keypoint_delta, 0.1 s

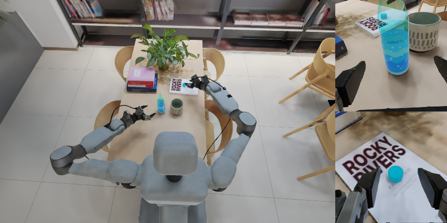R 145 1176 982, -50 58 65, 79 0 61, 52. L -136 1155 709, 68 37 63, 68 1 -73, 86. Camera 1271, -1 86 51, 100 2 0

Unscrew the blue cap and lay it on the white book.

R501481493495497497502498503 L500500500504500497497500503
